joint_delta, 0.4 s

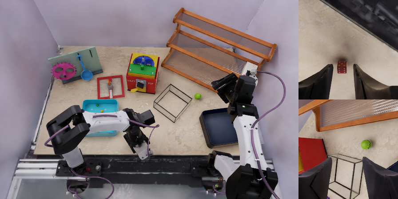R joints -11 58 45 -18 -7 41, 328 -325 216, 86 -5 -51, -40 -68 -61, 52. L joints -61 99 55 -45 15 86, 130 53 22, -21 -15 -97, -54 84 -1, 35. Camera -155 3 963, 48 -2 -88, 0 -100 2

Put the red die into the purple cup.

R500500500500500500501 L500500500500497500465
